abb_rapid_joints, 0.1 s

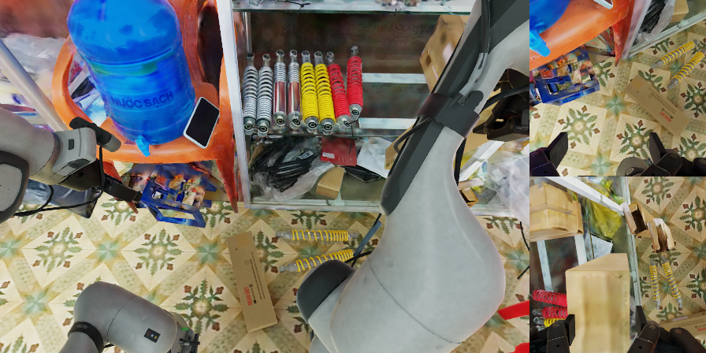R joints -55 -38 5 -81 20 64 62, 244 -406 788, 39 -9 -92, -90 18 -40, 64. L joints -25 -67 19 -135 4 87 18, 254 284 539, 22 -30 -93, -55 -82 13, 89. Camera -119 -43 1143, 56 0 -83, -1 -100 -1
T_ROB_R: MoveAbsJ [-55.0,-37.6,4.8,-81.0,19.7,63.7,62.1], vmax, fine, tool0;
T_ROB_R: g_MoveTo 63.8;
T_ROB_L: MoveAbsJ [-25.0,-66.7,18.5,-135.5,3.8,87.2,17.9], vmax, fine, tool0;
T_ROB_L: g_MoveTo 89.2;

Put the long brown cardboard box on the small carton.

T_ROB_R: MoveAbsJ [-54.3,-40.1,8.1,-84.7,20.3,63.2,63.0], vmax, fine, tool0;
T_ROB_R: g_MoveTo 26.8;
T_ROB_L: g_MoveTo 88.7;
